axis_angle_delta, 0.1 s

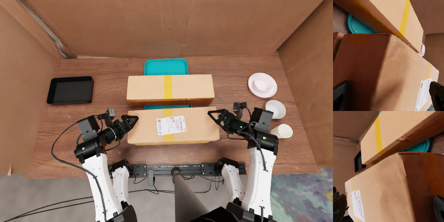R 227 -184 246, 54 64 -54, -12 -58 -81, 94. L 213 197 230, 56 -61 -56, 20 -56 80, 94. Camera 30 35 900, 33 0 -94, -2 -100 -1

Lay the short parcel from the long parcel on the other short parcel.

right position: -0.2 1.5 -1.4; rotation: 0.83 0.19 0.52 6.6; gripper: 9.4
left position: 0.2 -1.6 0.3; rotation: -0.80 -0.27 -0.54 6.7
